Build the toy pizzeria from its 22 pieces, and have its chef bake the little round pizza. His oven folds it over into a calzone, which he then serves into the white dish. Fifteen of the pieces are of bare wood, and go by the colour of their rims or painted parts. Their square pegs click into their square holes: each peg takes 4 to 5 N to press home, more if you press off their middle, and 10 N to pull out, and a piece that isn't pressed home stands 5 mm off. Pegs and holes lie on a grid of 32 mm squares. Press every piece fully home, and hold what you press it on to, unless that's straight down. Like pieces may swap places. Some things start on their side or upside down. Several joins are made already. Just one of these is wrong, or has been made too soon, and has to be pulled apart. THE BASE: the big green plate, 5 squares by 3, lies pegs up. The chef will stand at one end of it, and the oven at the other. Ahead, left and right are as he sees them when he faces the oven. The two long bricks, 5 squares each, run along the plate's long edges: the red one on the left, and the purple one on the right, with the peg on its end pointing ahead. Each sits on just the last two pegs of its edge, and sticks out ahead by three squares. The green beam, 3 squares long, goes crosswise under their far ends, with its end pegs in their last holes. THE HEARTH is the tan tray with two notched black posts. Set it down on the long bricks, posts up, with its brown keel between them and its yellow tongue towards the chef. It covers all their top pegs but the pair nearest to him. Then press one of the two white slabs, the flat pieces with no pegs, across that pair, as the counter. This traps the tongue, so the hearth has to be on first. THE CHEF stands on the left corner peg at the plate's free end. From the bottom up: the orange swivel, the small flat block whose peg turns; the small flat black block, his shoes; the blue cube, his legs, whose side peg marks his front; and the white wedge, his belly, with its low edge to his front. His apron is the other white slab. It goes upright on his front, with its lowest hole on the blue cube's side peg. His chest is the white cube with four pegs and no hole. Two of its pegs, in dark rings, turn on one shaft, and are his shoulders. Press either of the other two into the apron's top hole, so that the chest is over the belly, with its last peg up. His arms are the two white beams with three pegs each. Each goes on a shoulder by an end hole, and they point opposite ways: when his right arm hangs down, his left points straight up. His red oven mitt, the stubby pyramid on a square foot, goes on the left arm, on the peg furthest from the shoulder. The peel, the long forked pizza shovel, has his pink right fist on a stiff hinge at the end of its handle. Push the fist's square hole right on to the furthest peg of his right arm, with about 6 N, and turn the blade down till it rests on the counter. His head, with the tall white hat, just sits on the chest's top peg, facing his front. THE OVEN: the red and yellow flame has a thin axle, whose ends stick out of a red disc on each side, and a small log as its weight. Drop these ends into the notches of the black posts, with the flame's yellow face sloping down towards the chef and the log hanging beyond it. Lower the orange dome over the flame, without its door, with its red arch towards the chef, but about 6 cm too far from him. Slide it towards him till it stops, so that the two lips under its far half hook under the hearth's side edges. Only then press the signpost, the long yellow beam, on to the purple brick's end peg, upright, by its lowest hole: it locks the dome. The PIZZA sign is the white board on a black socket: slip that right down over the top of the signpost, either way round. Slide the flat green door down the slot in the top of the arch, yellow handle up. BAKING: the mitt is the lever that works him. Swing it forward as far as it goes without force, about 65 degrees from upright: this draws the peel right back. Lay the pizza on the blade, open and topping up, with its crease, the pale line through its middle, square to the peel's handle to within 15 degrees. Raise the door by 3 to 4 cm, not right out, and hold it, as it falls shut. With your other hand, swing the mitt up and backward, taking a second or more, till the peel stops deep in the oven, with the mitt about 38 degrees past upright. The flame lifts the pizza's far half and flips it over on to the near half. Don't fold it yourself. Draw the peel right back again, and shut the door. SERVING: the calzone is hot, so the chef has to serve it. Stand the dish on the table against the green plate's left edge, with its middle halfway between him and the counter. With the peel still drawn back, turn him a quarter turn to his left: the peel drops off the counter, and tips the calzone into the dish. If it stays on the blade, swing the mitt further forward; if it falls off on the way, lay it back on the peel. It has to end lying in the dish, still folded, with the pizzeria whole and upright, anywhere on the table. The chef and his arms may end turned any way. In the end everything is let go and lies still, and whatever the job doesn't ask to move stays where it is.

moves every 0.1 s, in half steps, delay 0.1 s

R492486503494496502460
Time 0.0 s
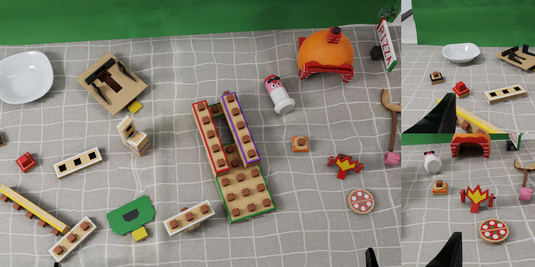C568 R581703279496532595600504503100 L430689271489515598599502511100

R485474509490492503460
R472460520478486504473
R462454529469482506492
R455458543464480503500
R450466552462480499500
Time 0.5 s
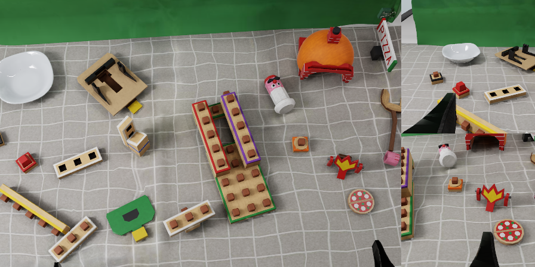C568 R576695283487546588599508510058 L430689271489515598599502511100

R461478541470484500500
R455486545474486498500
R448492550472486496500
R450492550474490496500
R448498552478490492500
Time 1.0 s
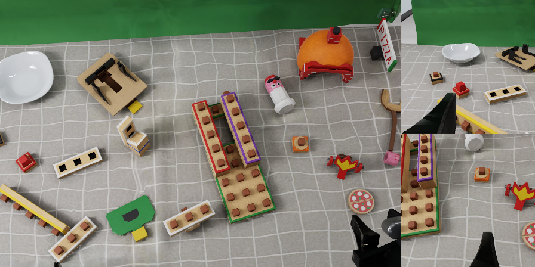C568 R565692293479564574598511518058 L430689271489515598599502511100

R444506554479490490500
R438510558477490490500
R436516557479492488500
R434522553481492489500
R434528551483492489500
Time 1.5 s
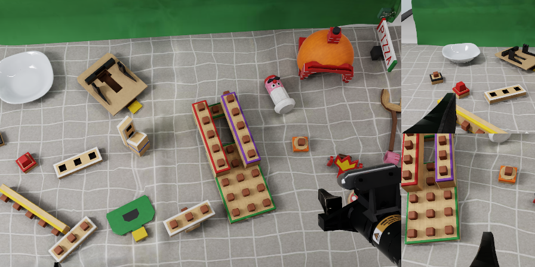C568 R552695305479577561597508523058 L430689271489515598599502511100

R455520535489494491500
R455522535491496491500
R451528539491496491500
R440534548491496489500
R457526535493496491500
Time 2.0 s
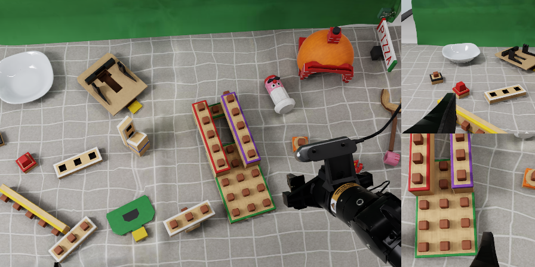C568 R543699312481582554596506526058 L430689271489515598599502511100

R457528533495496492500
R453536537495496492500
R445542544495496492500
R460532531496496494500
R466530530498496494500
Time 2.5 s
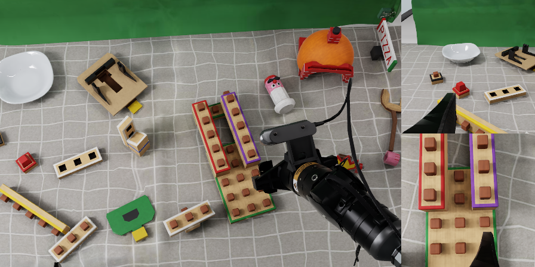C568 R532707320484586549596502528058 L430689271489515598599502511100

R468530530
R466530530498496496500
R468526528
R472518524
R481512515
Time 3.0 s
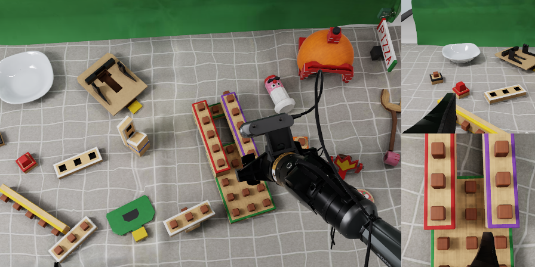C568 R527713325486587547596500529058 L430689270489515598599502511100

R485510513
R489512513
R489512515
R489514515
R489512517
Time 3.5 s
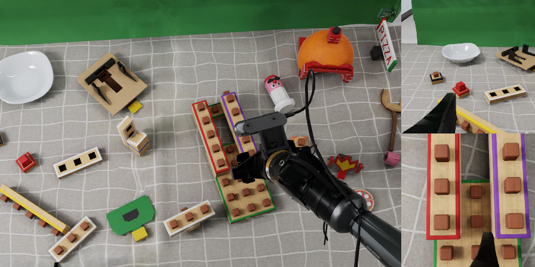C568 R525716326486587546596501529058 L430689270489515598599502511100

R489512515
R491508513
R493502510
R495500510
R495498508
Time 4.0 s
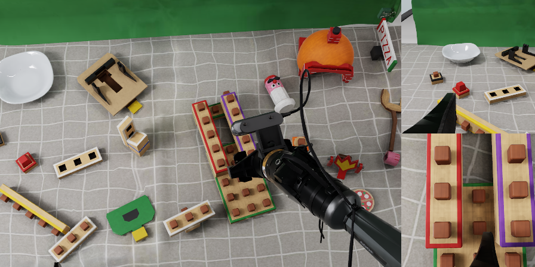C568 R525718328485587547596501529058 L430689270489515598599502511100

R495498508
R495498508
R495498508
R495498508
R495500508
R495500508
R498500506
R498500504
R498500504
R498500504
R498500504
R498500504
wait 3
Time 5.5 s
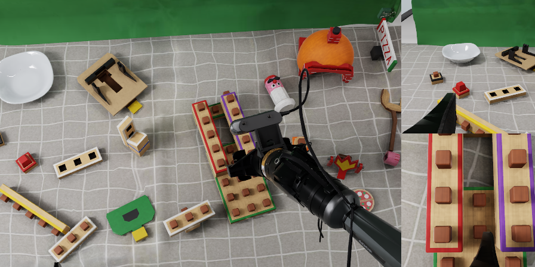C568 R524718328485587547596500530058 L430689270489515598599502511100

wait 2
R498508506
R495516512
R493520516
R493522516
R495524518
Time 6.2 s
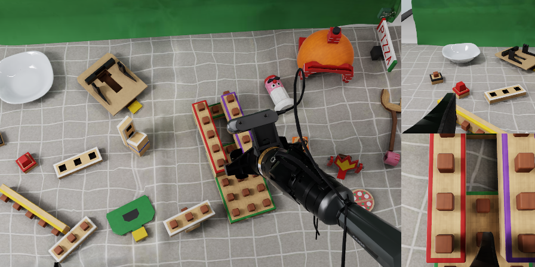C568 R523721330485587547595500530058 L430689270489515598599502511100

R495524516
R499518514
R499516512
R501514512
R501514512
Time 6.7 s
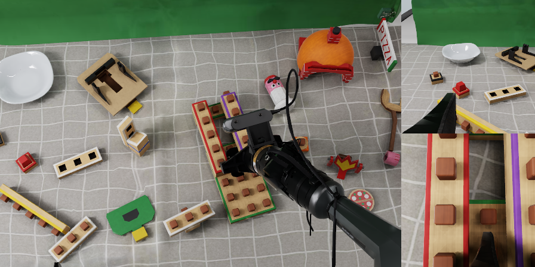C568 R521726333485587547595500530058 L430689270489515598599502511100

R501514512
R501508508
R502506506
R502506506
R502506506
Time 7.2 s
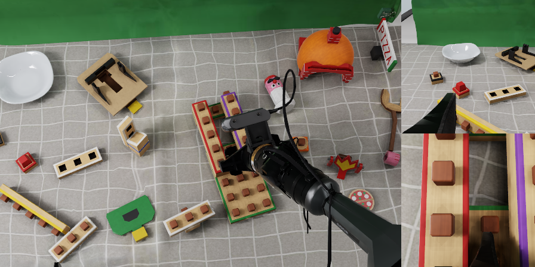C568 R521728334485587547595500530058 L430689270489515598599502511100

R504504504
R504500502502500500460
R504500502502500500460
R504500502500500500475
R504500500500500500487
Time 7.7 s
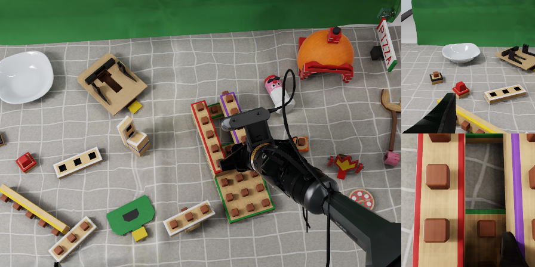C568 R521728335485587548595500530031 L430689270489515598599502511100

R502500498500500500487
R502500498500500500487
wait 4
R502498500500496500490
R500496502500492500490
R498496506500484500490
R495496510500478500490
R493496512500472500490
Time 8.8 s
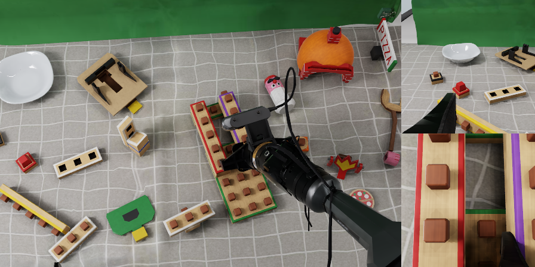C568 R522728335482587547593500536031 L430689270489515598599502511100

R489496513500470500490
R483496515502468500490
R481496513502468500490
R483496513502470500490
R485496513500472500490
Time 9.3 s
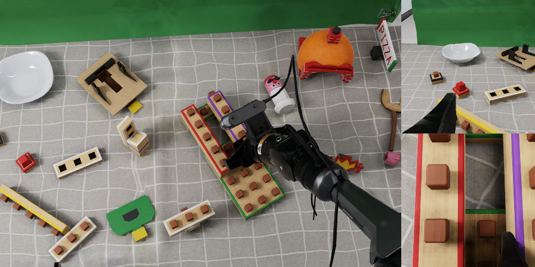C568 R520728338473587542584500554031 L430689270489515598599502511100

R489498511500478500490
R493500508500484500490
R494500502500490500490
R496500500
hold
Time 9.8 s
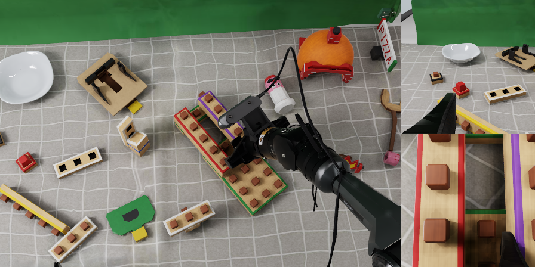C568 R519728339469586540579500562031 L430689270489515598599502511100

hold
hold
hold
hold
hold
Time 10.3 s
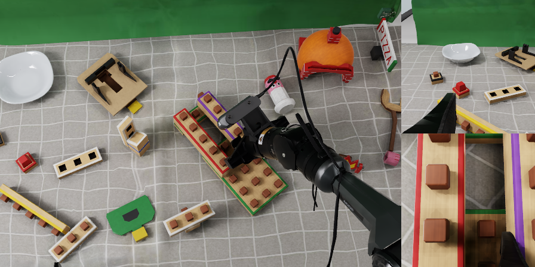C568 R518728339469586539578500563031 L430689270489515598599502511100

hold
hold
hold
R498500500500500500527
R498500500498500500527
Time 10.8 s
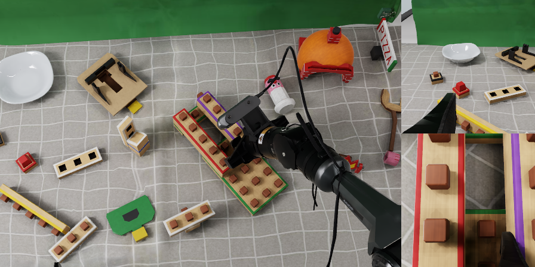C568 R518728339468586539577500563040 L430689270489515598599502511100

R500500500498502502518
hold
hold
hold
hold
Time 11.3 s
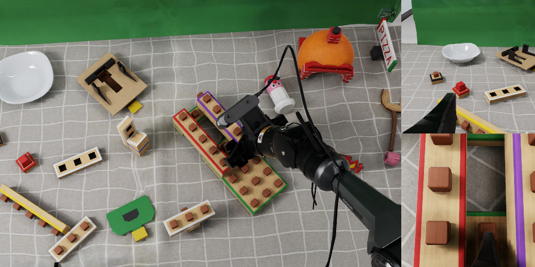C568 R518728340468586539577500564057 L430689270489515598599502511100

R509484489 L502490506492500501460
R515466481 L501480514484502505460
R522448472 L505462534473506508460
R526432470 L508450549465510509460
R535432462 L511450565463512509470
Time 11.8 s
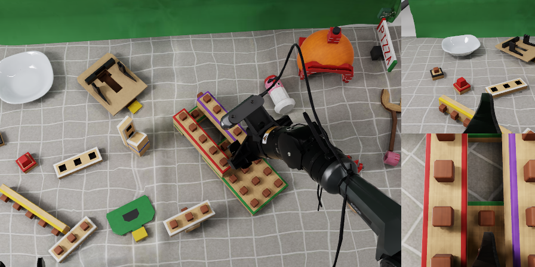C568 R520722336468587538577501563057 L430685275490528596599507508035

R543438455 L513458573465516509487
R541454461502502498500 L510472561473514506500
R547460459502504500500 L511480563476516504500
R553460456502506500500 L511486571476518502500
R560458452502506502500 L512486577478518502500
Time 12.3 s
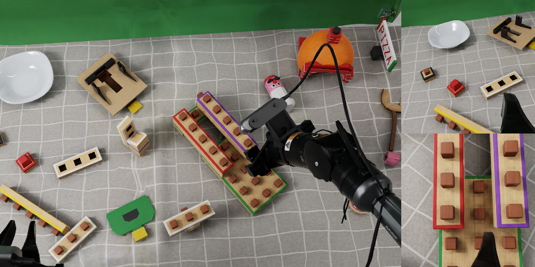C568 R529711329468586540579501561057 L432678288498548588599513496022

R562458452504506502500 L512490581480520501500
R562460450506506502500 L512494583482520499500
R562462450506506504500 L512498587482522499500
R543474465504504502500 L510498559488516499500
R543476465504504504500 L508502559490516499500
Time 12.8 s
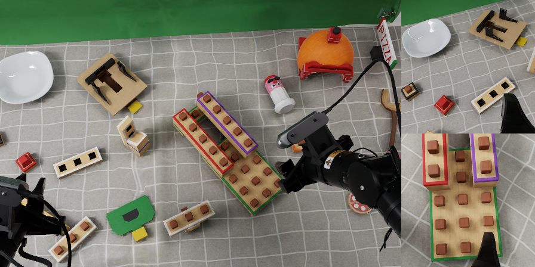C568 R540704321468584544582501558057 L434678304508559581597512482022

R549474459506508504500 L509508569490516497500
R560472450506508506500 L510510583490520497500
R543480463506506504500 L508508559492514495500
R541482461506506504500 L506512559494516496500
R548482453508508505500 L507516567494518494500
